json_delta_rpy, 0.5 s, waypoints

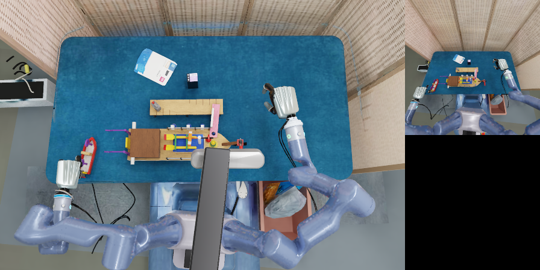R 500 -201 331, 19 65 -74, 88 23 42, 29, tips -33 84 130, -32 134 132, -28 83 92, -42 84 79, -72 98 93. L 210 523 170, 18 12 -98, 97 -16 16, 50, tips 19 74 127, 16 144 128, 15 85 84, 29 85 71, 58 99 87. Camera 167 9 1422, 17 1 -99, 6 -100 0

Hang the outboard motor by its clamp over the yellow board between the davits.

{"right": {"position": {"x": 0.0, "y": -0.1, "z": -0.1}, "grip": 0.37, "thumb": {"thumb_x": 0.1, "thumb_y": 0.4, "thumb_z": -0.2}, "index": {"index_x": 0.1, "index_y": -0.7, "index_z": -0.1}, "little": {"little_x": 0.1, "little_y": -0.2, "little_z": -0.2}}, "left": {"position": {"x": -18.1, "y": 19.5, "z": -53.2}, "rotation": {"roll": -2.7, "pitch": 4.0, "yaw": 13.2}, "grip": 0.61, "thumb": {"thumb_x": -0.1, "thumb_y": 0.4, "thumb_z": -0.1}, "index": {"index_x": 0.0, "index_y": -0.6, "index_z": -0.1}}}
